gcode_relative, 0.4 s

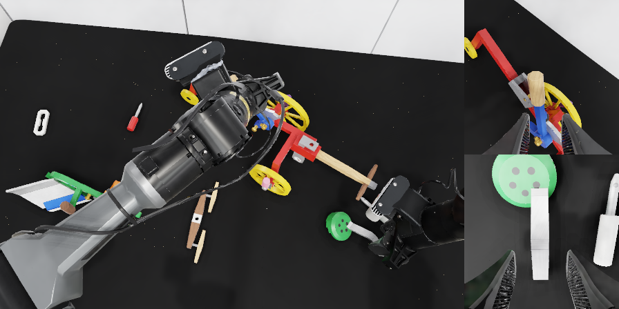R 263 -257 42, -2 32 -95, 81 -56 -20, 38. L 429 9 215, 64 -10 -77, 38 -83 42, 23. Camera 103 -8 800, 36 3 -93, 9 -100 0

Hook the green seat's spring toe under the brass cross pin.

T1 G91 G1 X0.0 Y2.4 Z-6.7 A0.0 B0.0 C0.0 S39.0
T2 G91 G1 X0.0 Y0.0 Z0.0 A0.0 B0.0 C0.0 S22.5
